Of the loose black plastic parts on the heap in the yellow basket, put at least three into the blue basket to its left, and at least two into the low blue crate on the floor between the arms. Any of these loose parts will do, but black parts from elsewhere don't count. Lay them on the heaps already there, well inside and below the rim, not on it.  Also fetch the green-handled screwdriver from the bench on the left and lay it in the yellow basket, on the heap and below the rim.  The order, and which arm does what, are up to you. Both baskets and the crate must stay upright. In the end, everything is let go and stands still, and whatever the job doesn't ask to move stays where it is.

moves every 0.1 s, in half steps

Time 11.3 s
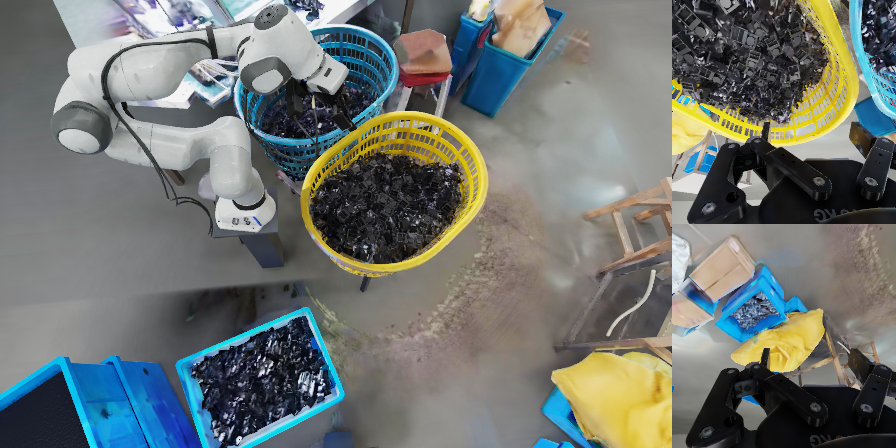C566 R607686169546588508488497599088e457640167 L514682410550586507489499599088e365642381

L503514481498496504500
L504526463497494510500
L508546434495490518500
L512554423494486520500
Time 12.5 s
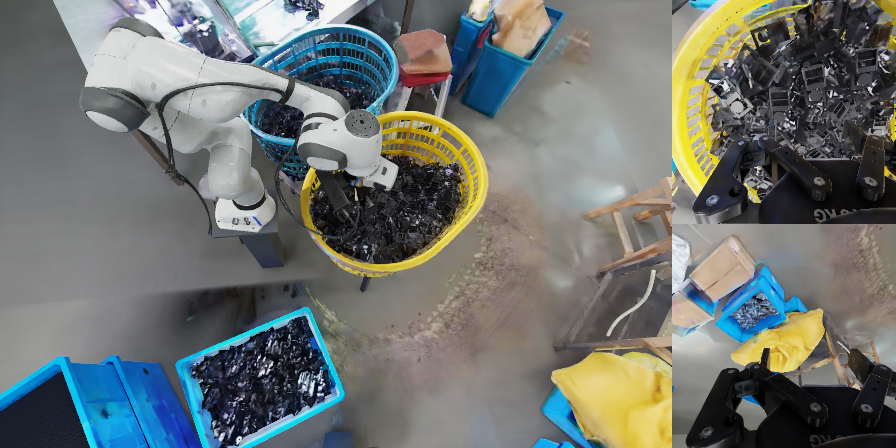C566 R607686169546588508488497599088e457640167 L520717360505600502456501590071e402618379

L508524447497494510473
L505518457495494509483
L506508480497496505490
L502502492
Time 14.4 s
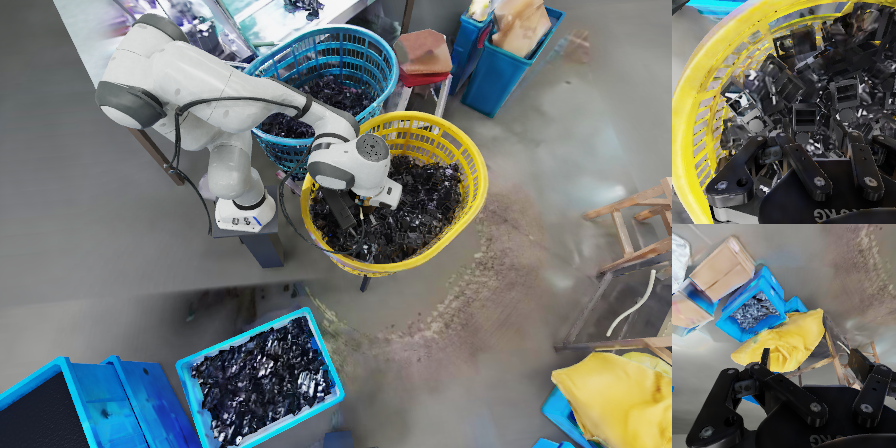C566 R607686169546588508488497599088e457640167 L521727353500600500453500588049e412615378

L503514499
L503514499500498500500
L501512498
L503514499
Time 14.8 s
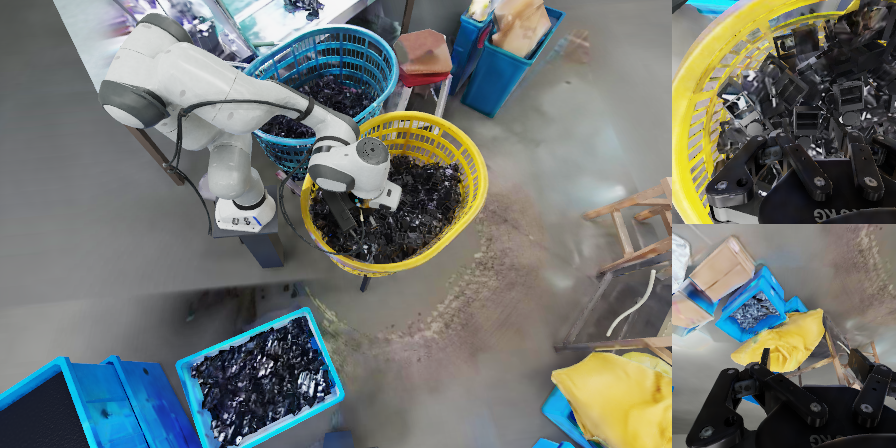C566 R607686169546588508488497599088e457640167 L521729352500600500453500588049e414615378

L503514499
L503514499
L503516499
L503514499
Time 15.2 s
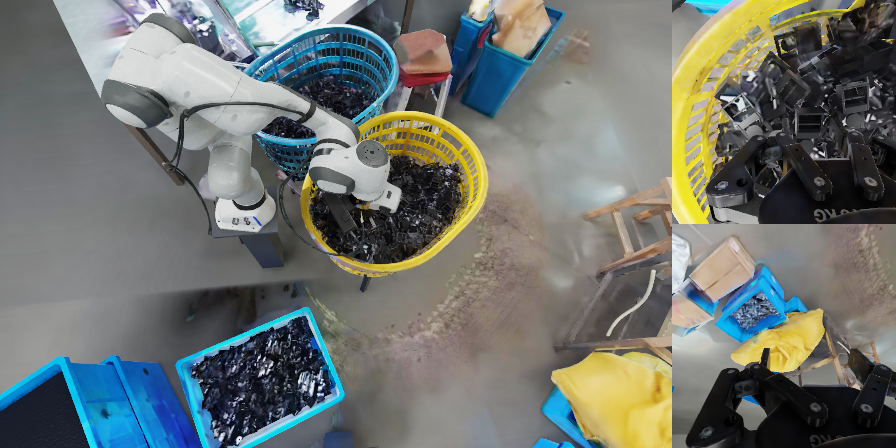C566 R607686169546588508488497599088e457640167 L521731352500600500453500588049e415615378

L500514500
L502508501
hold
hold
hold
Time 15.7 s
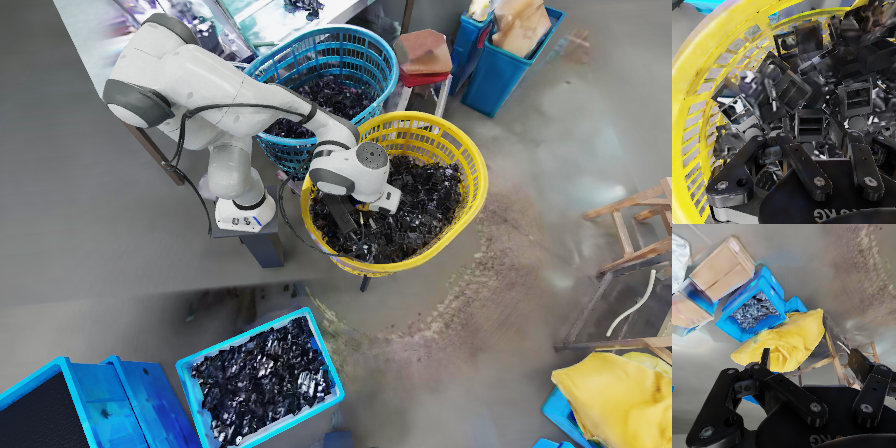C566 R607686169546588508488497599088e457640167 L521733352500600500452500588049e416615378

L500500500500500500460
L500498500500500500460
L500498500500500500460
L500498500500500500463
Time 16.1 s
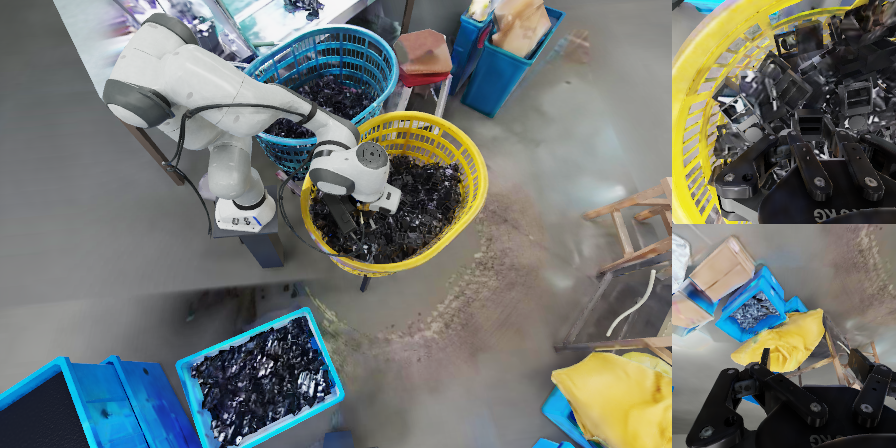C566 R607686169546588508488497599088e457640167 L521732352500600500452500588030e416615378

L500498500502500501470
L500498500502500501470
L500498500500498500470
hold
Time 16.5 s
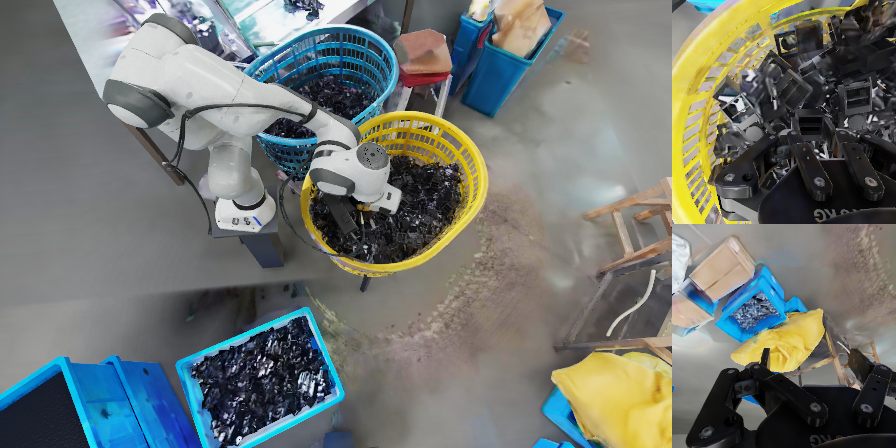C566 R607686169546588508488497599088e457640167 L521732352500600500452500588030e415615378

L500478500
L498456499
L488422484
L478410470
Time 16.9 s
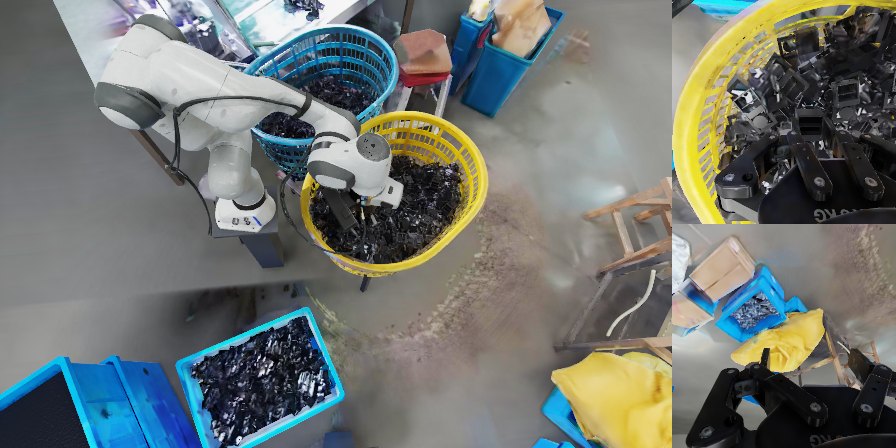C566 R607686169546588508488497599088e457640167 L521721350501600500452500588030e410616378

L456430431500510500490
L437458402500518500490
L427490383499520502490
L432496391499516502490
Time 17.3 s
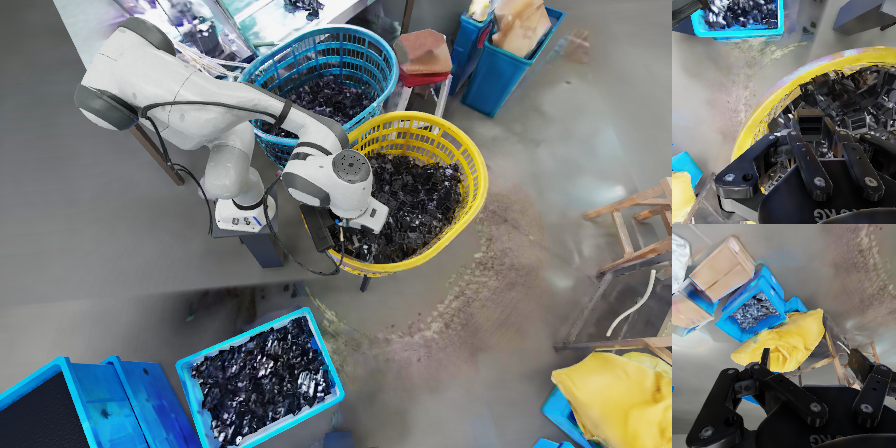C566 R607686169546588508488497599088e457640167 L508714330500600500463500593030e401618379

L433500392499516502490
L430500385500516500490
L427510383500516500490
L430518385500518500490
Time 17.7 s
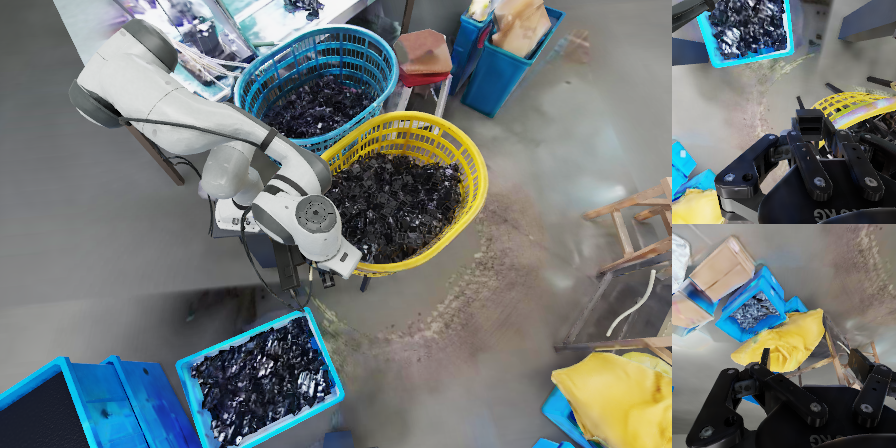C566 R607686169546588508488497599088e457640167 L493715307501600500475500597030e401618379

L433536392499518502490
L437546398499516502490
L439566406499518502490
L440580409500520500490
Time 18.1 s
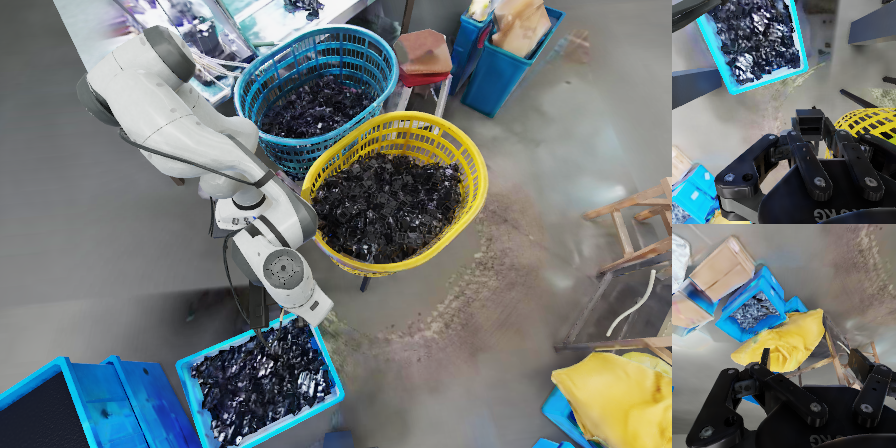C566 R607686169546588508488497599088e457640167 L479726286500600500489500599030e411616375

L444594422500520500490
L453600431498520499490
L460610447498518499490
L461620450500518500490
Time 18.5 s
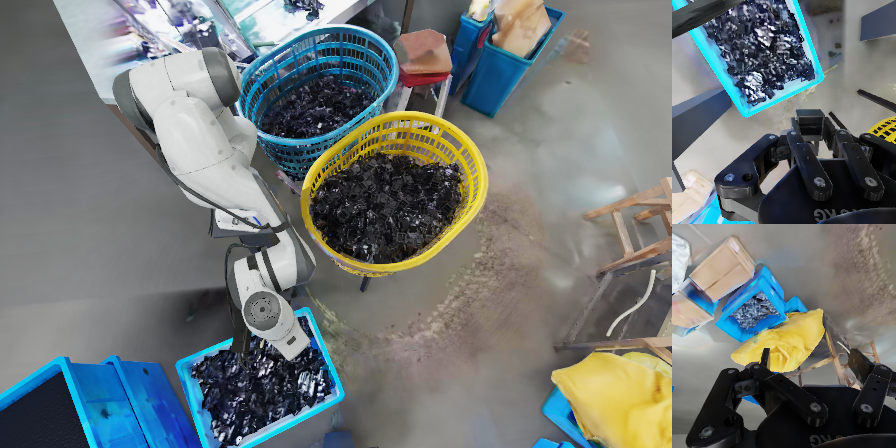C566 R607686169546588508488497599088e457640167 L468747274500600500504500600030e434617367

L464626458500518500490
L467630460500518500490
L466632466499516497490
L472620467499516497490
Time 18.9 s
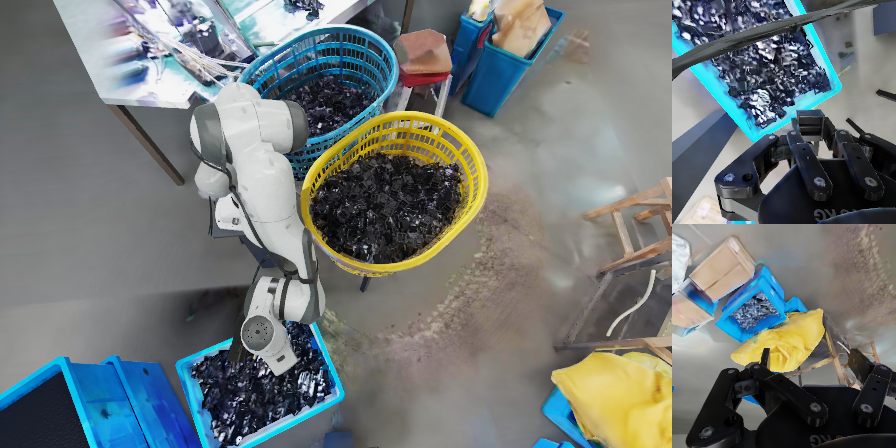C566 R607686169546588508488497599088e457640167 L460773266499600500517500599030e463631353

L478622470499518497490
L477634472500520500490
L479638475498520499490
L482634474499518497490
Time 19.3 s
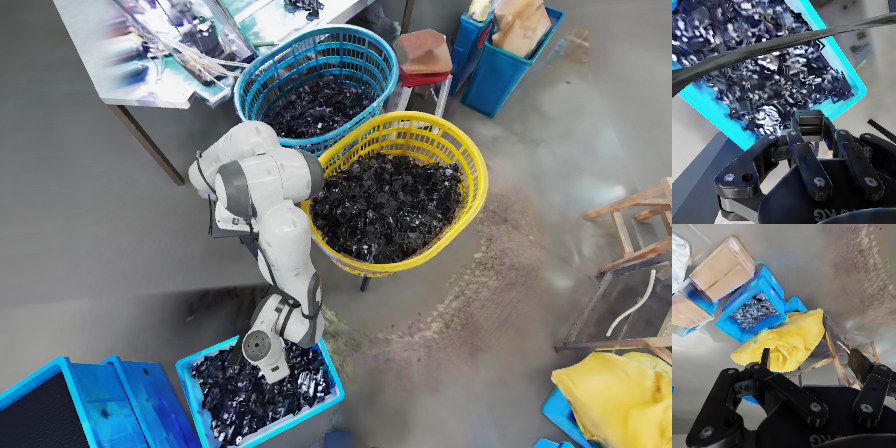C566 R607686169546588508488497599088e457640167 L455801262499600500531500595030e470649336

L488630480499516497490
L489630483499514497490
L493634487498514499490
L495638488498514499490
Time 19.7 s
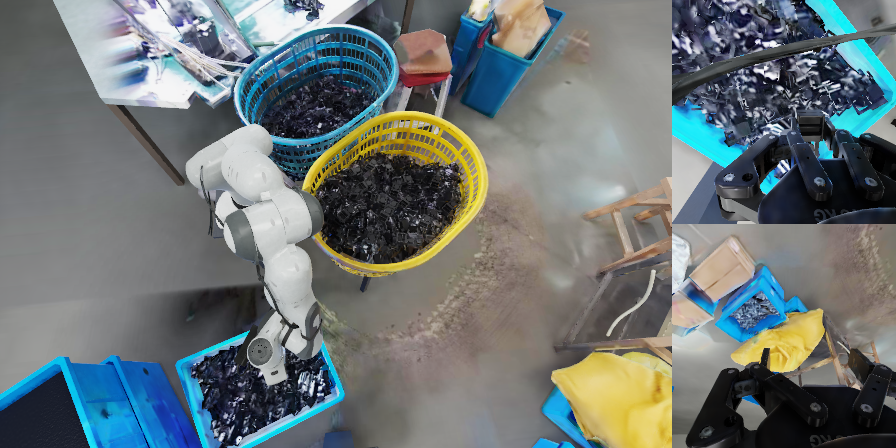C566 R607686169546588508488497599088e457640167 L452828260500600500541500591030e469669322

L497628489500514500490
L500616491500514500490
L504588493498512499490
L505576496498510499490
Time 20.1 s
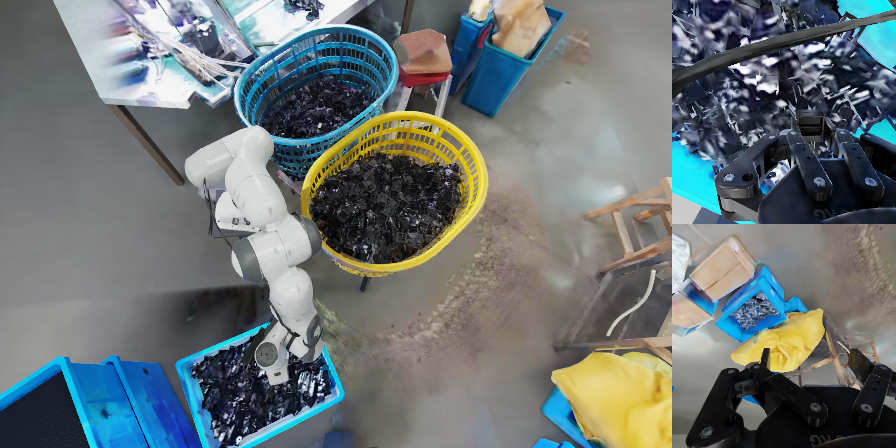C566 R607686169546588508488497599088e457640167 L452850259499600500549500587030e468689316

L501550498499508497490
L500534496
L502514496
L501506498
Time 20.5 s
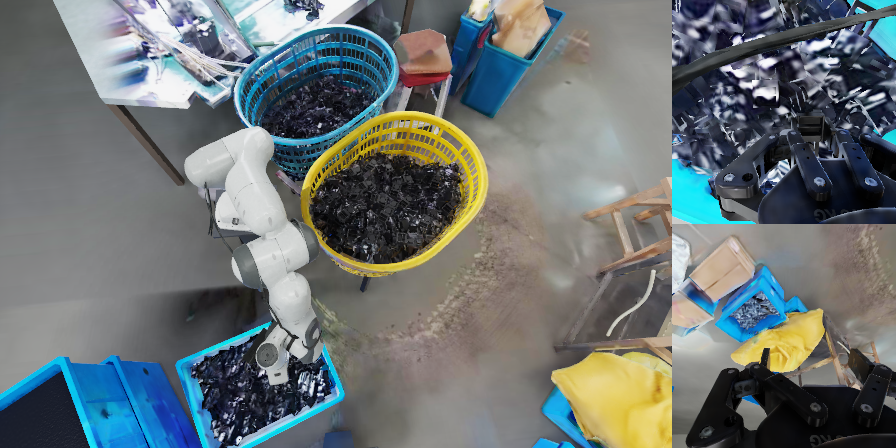C566 R607686169546588508488497599088e457640167 L452856258500600500551500586030e466695315

hold
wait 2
L499506502
L499512502
L500514500
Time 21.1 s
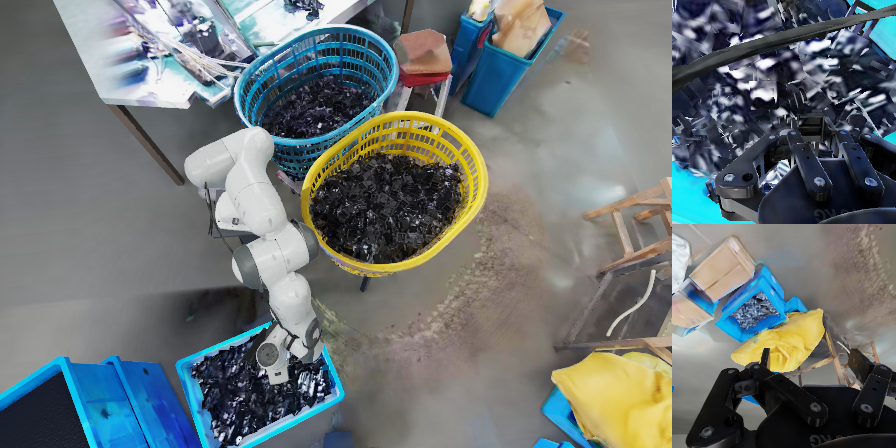C566 R607686169546588508488497599088e457640167 L451857259500600500551500586030e466696315

L501514498
L501514498
L501514498
L501514498
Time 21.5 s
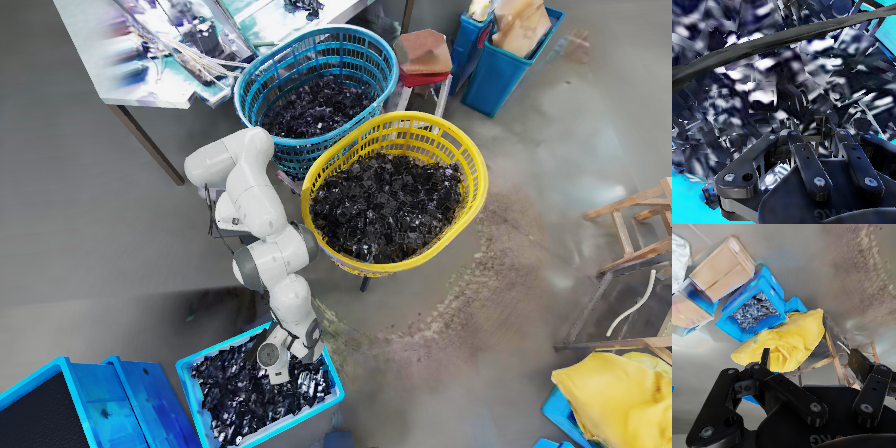C566 R607686169546588508488497599088e457640167 L452860259500600500551500586030e466699315

L501514498
L501512498
L501514498
L500516500
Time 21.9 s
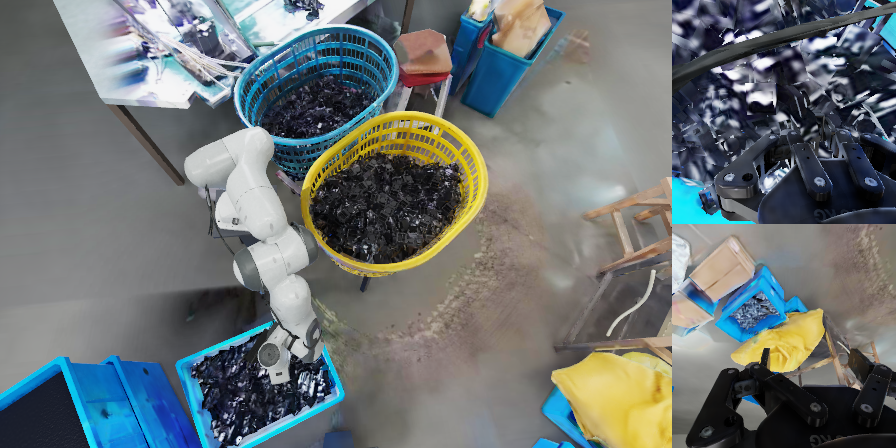C566 R607686169546588508488497599088e457640167 L452862259500600500551500586030e465701315

L500516500
L500500500
hold
L500498500
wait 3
L502500501500500500519
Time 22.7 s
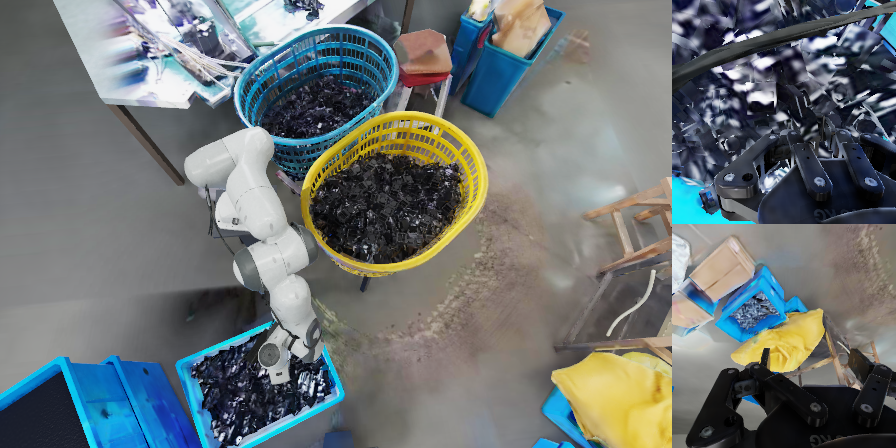C566 R607686169546588508488497599088e457640167 L452861259500600500551500586030e465700315

L502498501500500500519
L502476501500496500519
L499452502500492500513
L499416502500488500500
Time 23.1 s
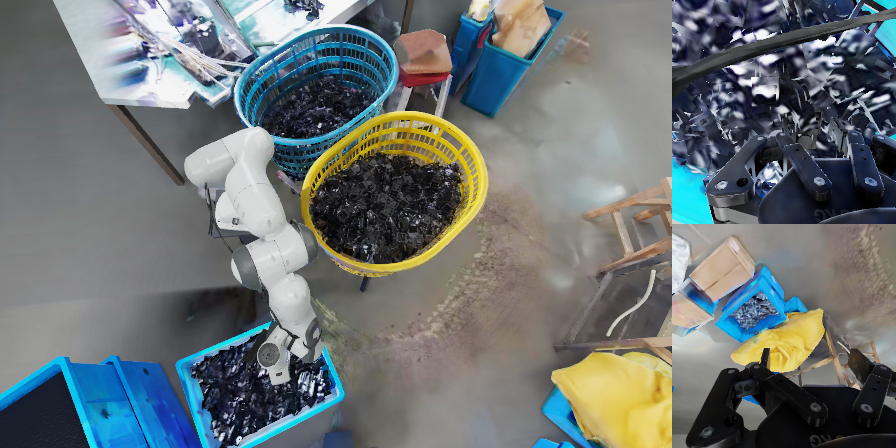C566 R607686169546588508488497599088e457640167 L452855258500600499548501588049e465694315

L500400504500484500500
L499382506502482501500
L500372509502480501500
L504368514502480501500
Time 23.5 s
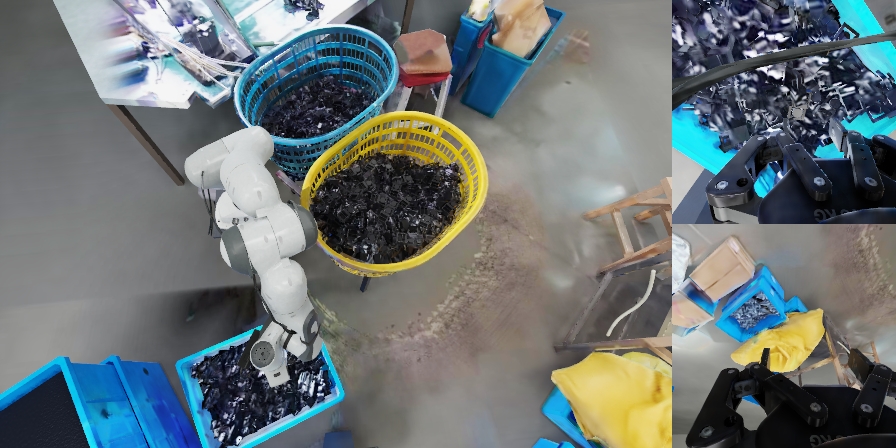C566 R607686169546588508488497599088e457640167 L453831258500600499535501594049e465672319

L505368516502480501500
L507368520502482501500
L512366520502482501500
L517366523502478501500
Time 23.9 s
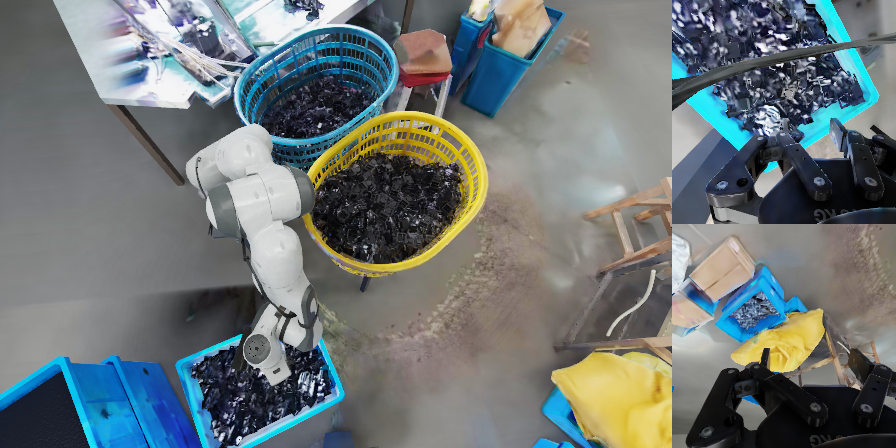C566 R607686169546588508488497599088e457640167 L455803260501600499521501598049e464649331

L518372526502476501500
L522372527502476501500
L524370531502476501500
L527372535502478501500
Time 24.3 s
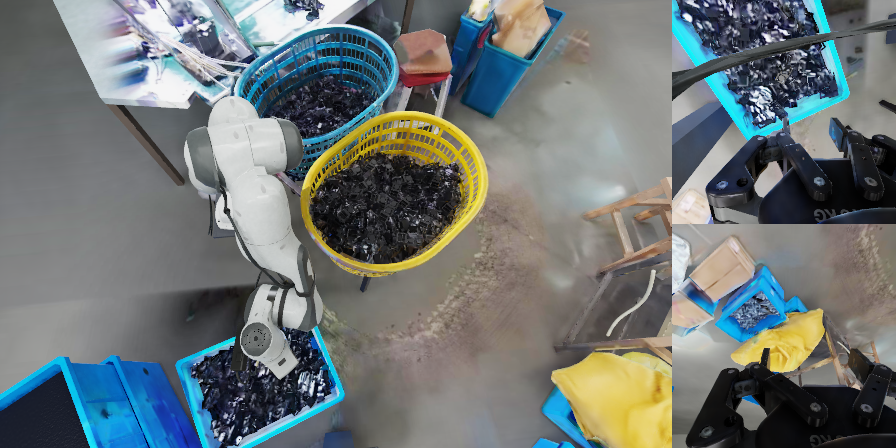C566 R607686169546588508488497599088e457640167 L461776265501600499502501600049e457630348

L528376536502480501500
L528380536502480501500
L532378538502478501500
L538380548502478501500
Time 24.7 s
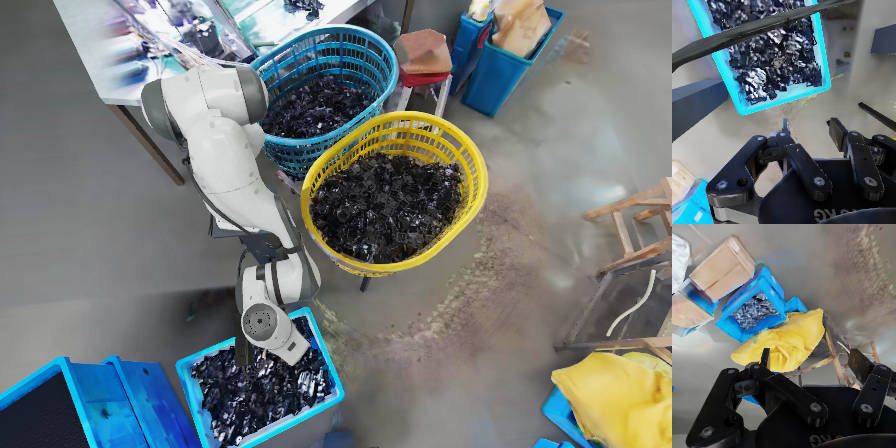C566 R607686169546588508488497599088e457640167 L468751271501600499485501599049e440618364

L541384554501478503500
L551394561501476503500
L555406566502476501500
L561420576502476501500
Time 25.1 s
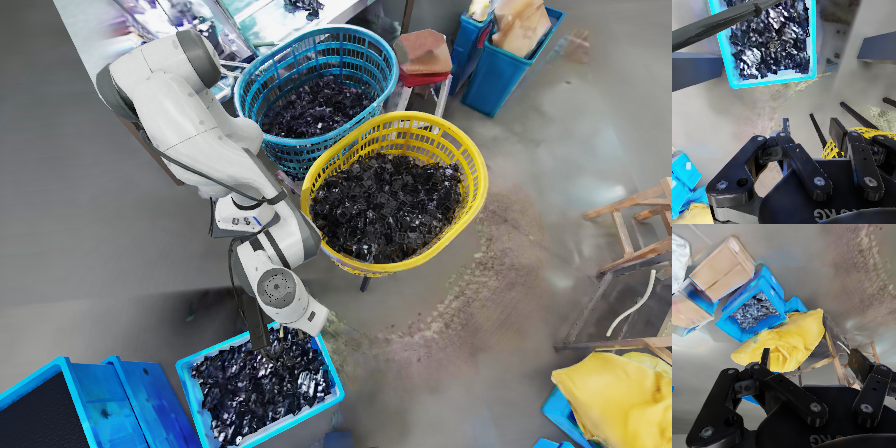C566 R607686169546588508488497599088e457640167 L480729284501600500467501594049e419615375

L565428582502474501500
L572440593502474501500
L577452598502476501500
L578468601499476502500
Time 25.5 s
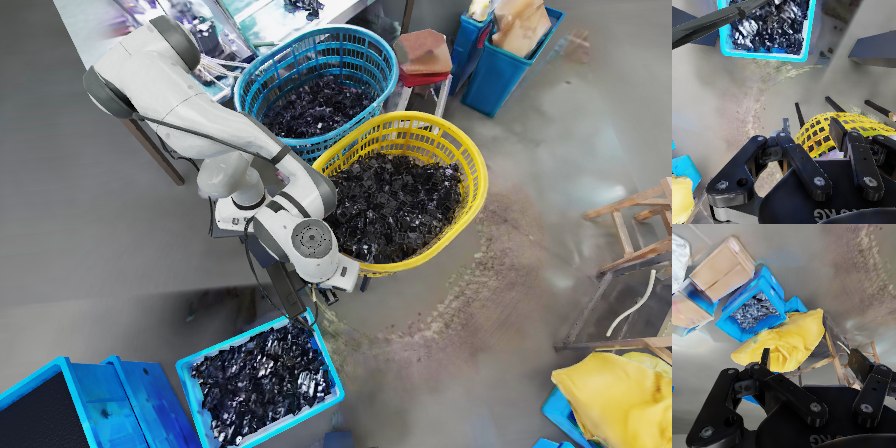C566 R607686169546588508488497599088e457640167 L496717303500600500449501586049e411615381

L577478603500476500500
L576490604502478501500
L578494608502480501500
L581500607502480501500
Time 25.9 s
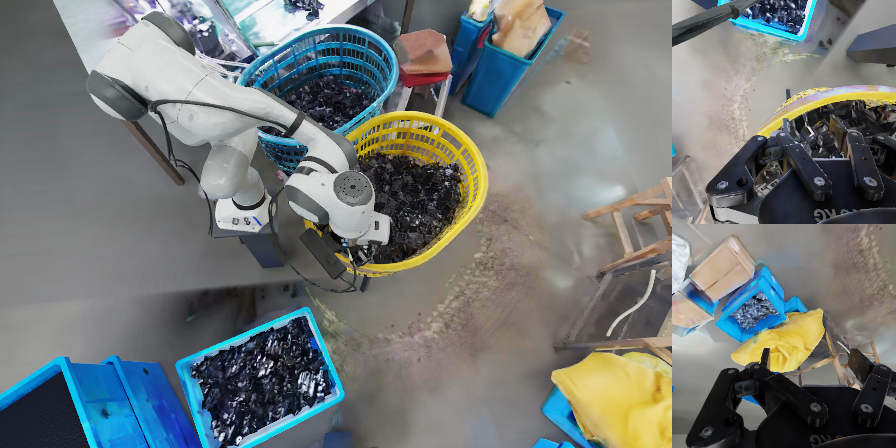C566 R607686169546588508488497599088e457640167 L512714324500600499435501576049e411615381

L580502604502480501500
L578504599503480499500
L579500602502480501500
L575506597502476501500
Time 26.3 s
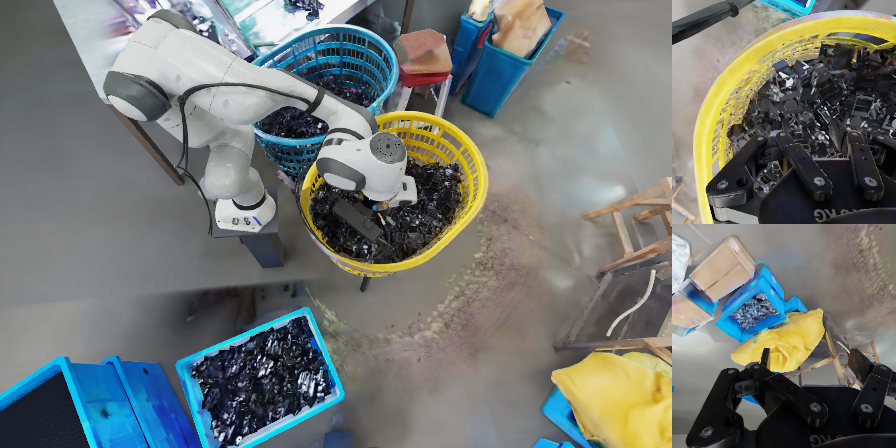C566 R607686169546588508488497599088e457640167 L529714346500600499423501564049e418614381

L572510591502472501500
L554532568502480501500
L541548551502488501500
L520550522500494500500
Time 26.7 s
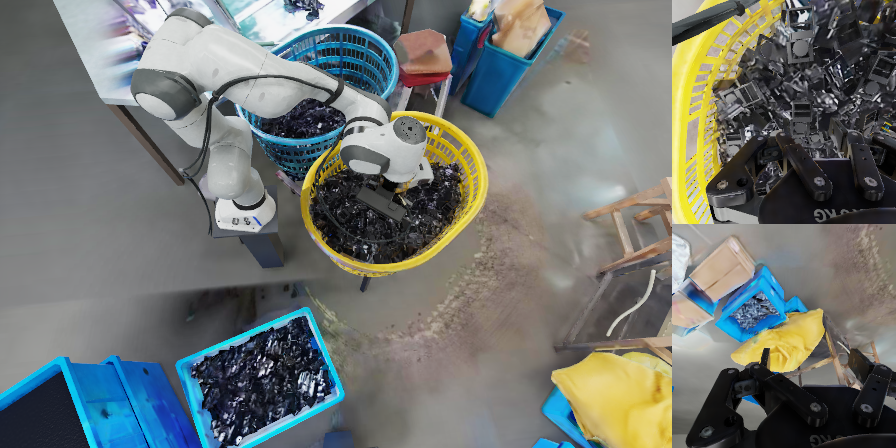C566 R607686169546588508488497599088e457640167 L539721359500600499415500553049e428614381

L507538508501494498500
L496516500
L497506501
hold
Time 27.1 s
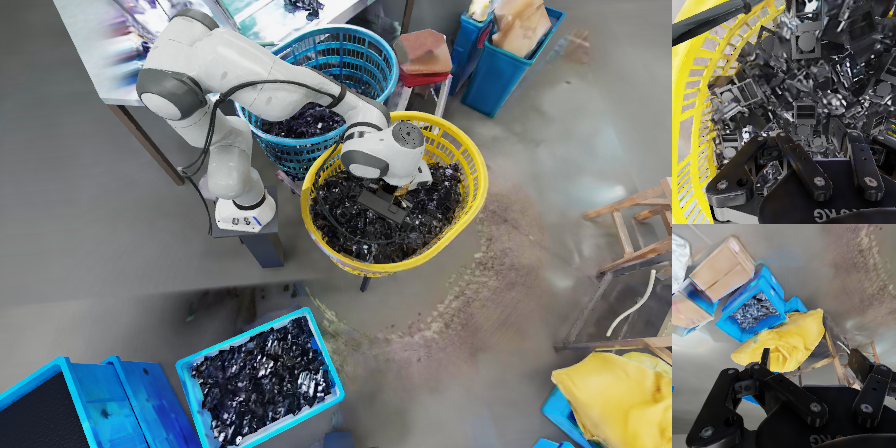C566 R607686169546588508488497599088e457640167 L540724359501600499414501552049e430614381

hold
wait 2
L499512502
L499524502
L500540500
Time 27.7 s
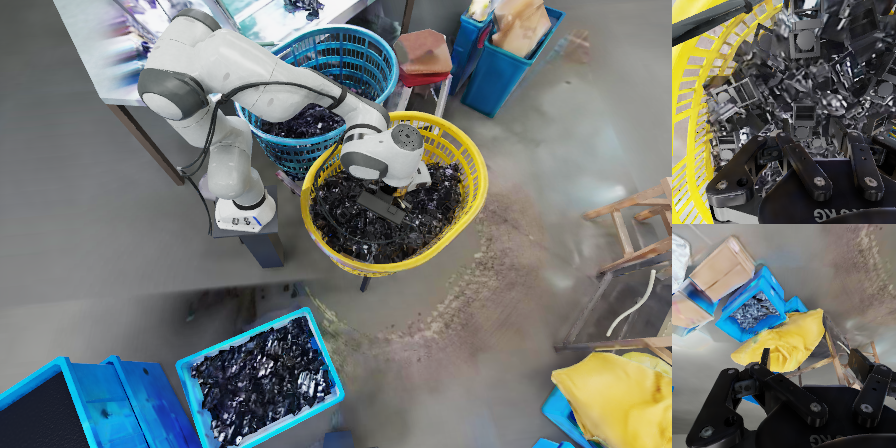C566 R607686169546588508488497599088e457640167 L539727360500600500414500552049e431614381

L503550499
L503544499500498500500
L503536499
L502522501
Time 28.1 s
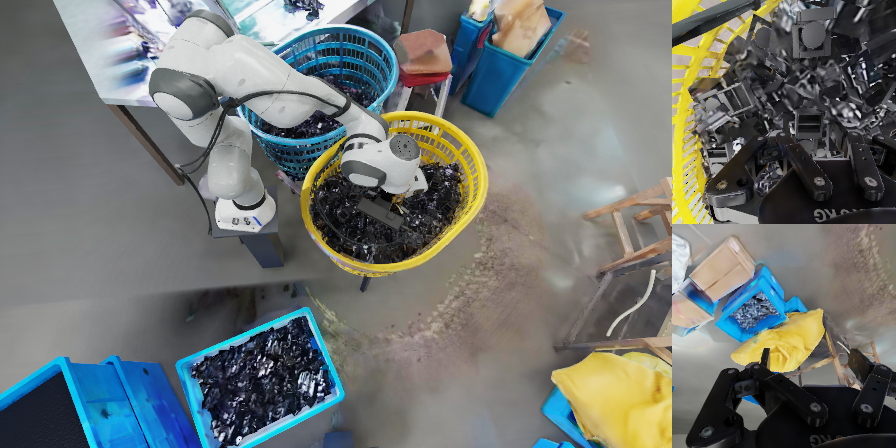C566 R607686169546588508488497599088e457640167 L539735360500600500414500551049e435614381

L500518500
L502510501500500500460
L503506499500500500460
L503504499500500500460
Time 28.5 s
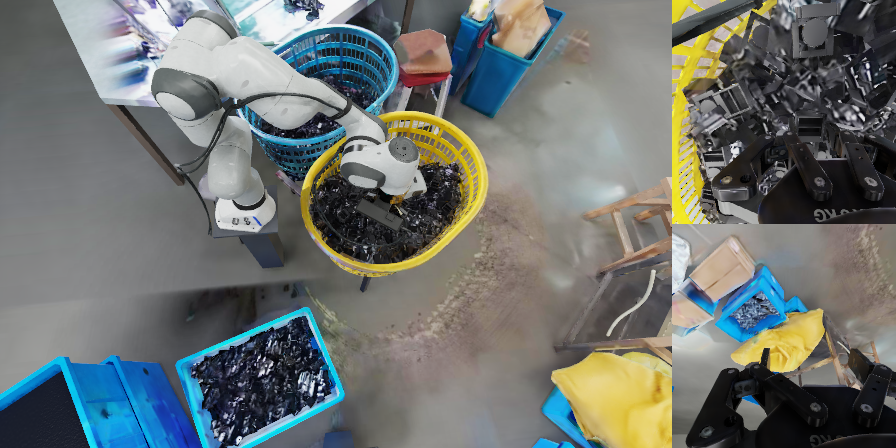C566 R607686169546588508488497599088e457640167 L539737360500600500414500551033e436614381

L503504499502500501463
L503502499502500501470
L503502499500500500470
L501502498500500500470
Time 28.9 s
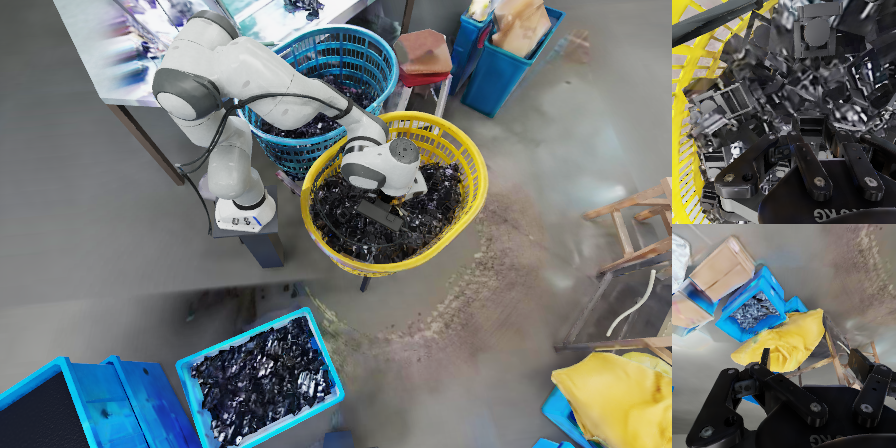C566 R607686169546588508488497599088e457640167 L540737360500600500414500551030e436614381

hold
L500478500
L500456500
L495422497
L490410493
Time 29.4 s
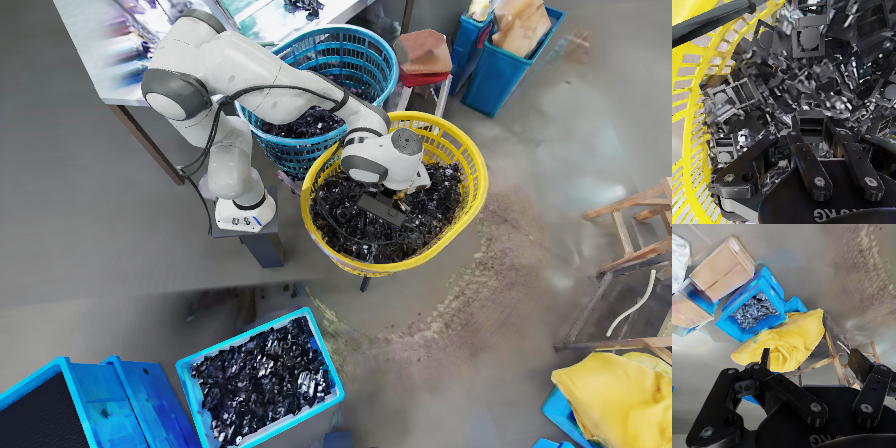C566 R607686169546588508488497599088e457640167 L539726359500600501414500551030e430614381

L460414460499506502490
L433426430499512502490
L411460409500516500490
L410488410498518499490
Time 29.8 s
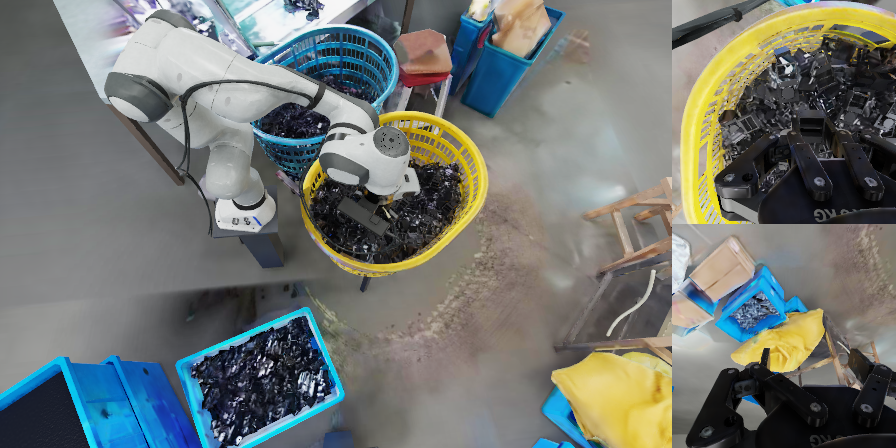C566 R607686169546588508488497599088e457640167 L526713345500600501419500559030e415615381

L410510410498518499490
L412504407498516499490
L409498408500516500490
L408500410499516502490
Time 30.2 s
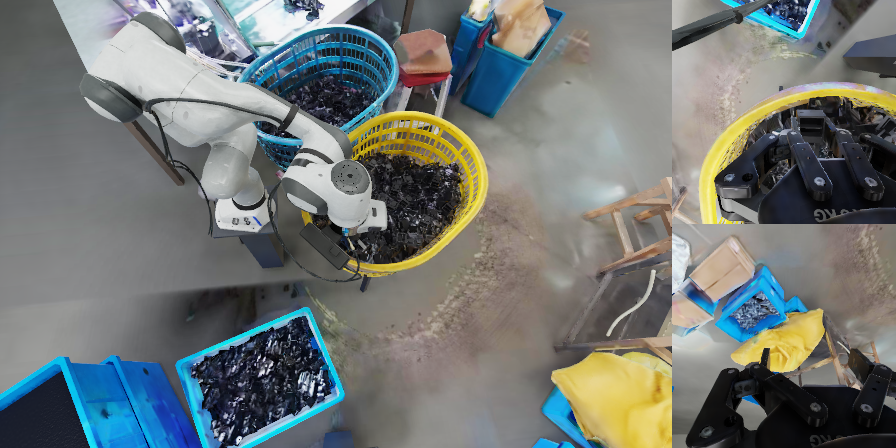C566 R607686169546588508488497599088e457640167 L507714326500600500428500569030e405617382

L410502410500516500490
L411502409500516500490
L409502408500516500490
L411504409500516500490
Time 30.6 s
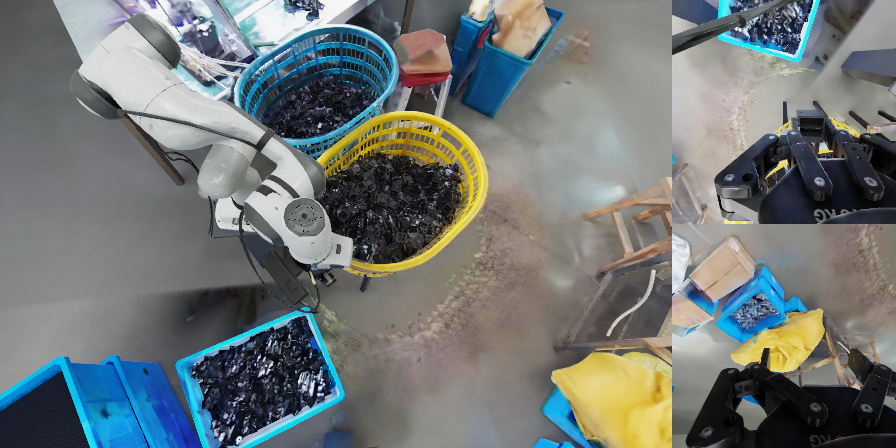C566 R607686169546588508488497599088e457640167 L488715306501600500437500578030e401618384

L412514410500518500490
L413524408499518502490
L414542406499520502490
L415550409499522502490
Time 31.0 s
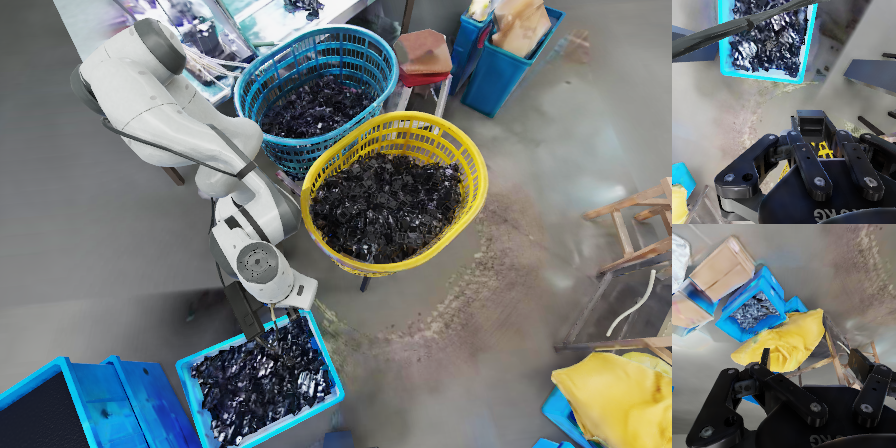C566 R607686169546588508488497599088e457640167 L469721288500600500450500586030e404617381

L418564415500520500490
L428574423500518500490
L438588433500518500490
L444596436500518500490
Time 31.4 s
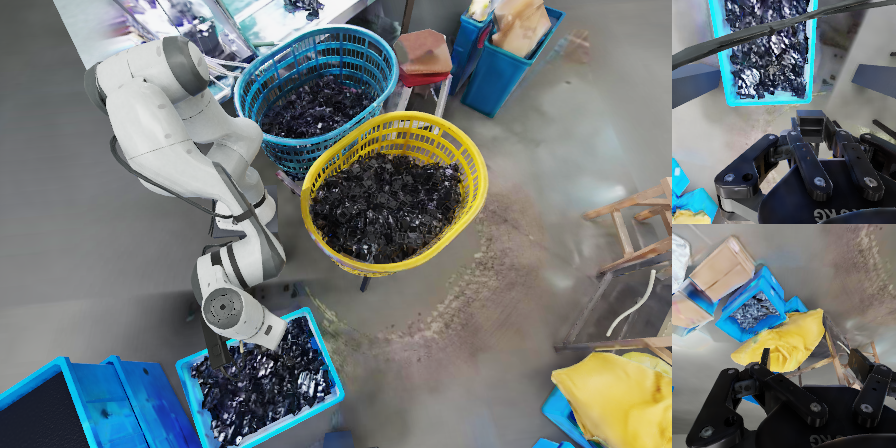C566 R607686169546588508488497599088e457640167 L453737273500600501463499593030e418616372

L451606444498518499490
L455608449497518501490
L478568470499510502490
L482572474500510500490
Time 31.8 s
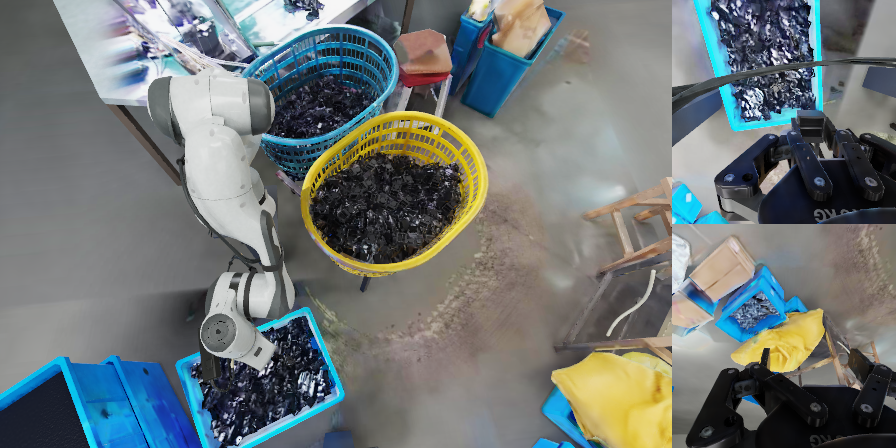C566 R607686169546588508488497599088e457640167 L446755265499600500473500596030e447621359

L475588471500514496490
L452630467500516500490
L472634464499516502490
L487620466498518499490
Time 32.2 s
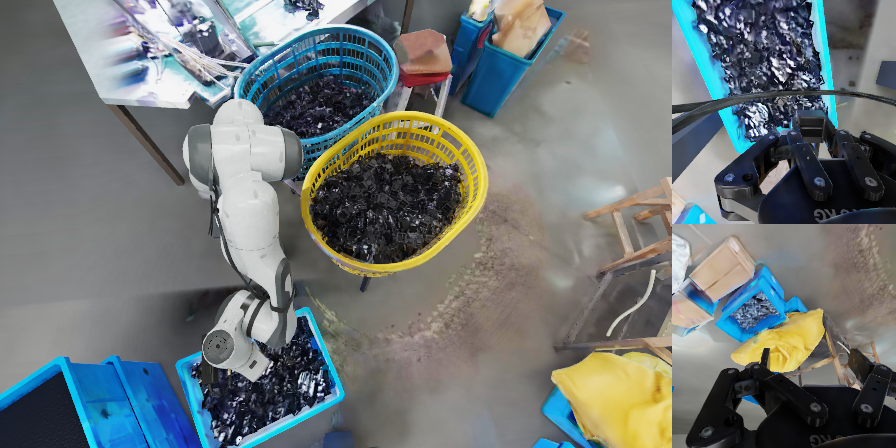C566 R607686169546588508488497599088e457640167 L439780260499600500485499599030e459635342

L473618470499520497490
L471630473498520499490
L481636472498520499490
L487634477498516499490
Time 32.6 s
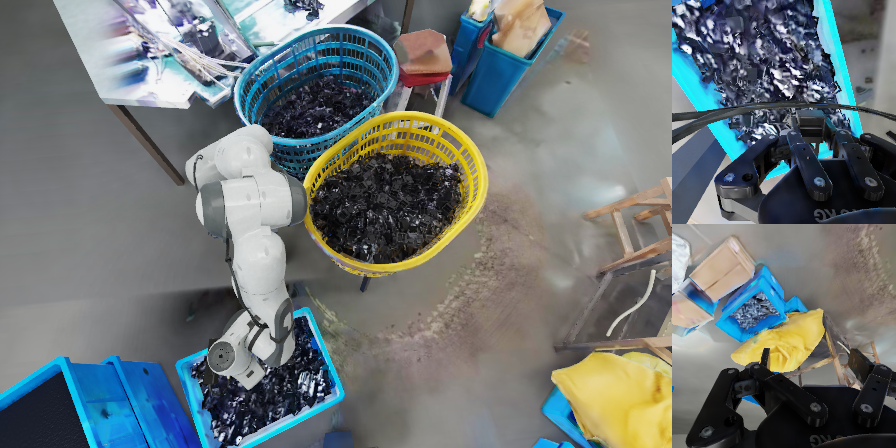C566 R607686169546588508488497599088e457640167 L434806256500600501500499600030e460654325

L486630479498514499490
L489628483498514499490
L491630486500516500490
L497632489500516500490
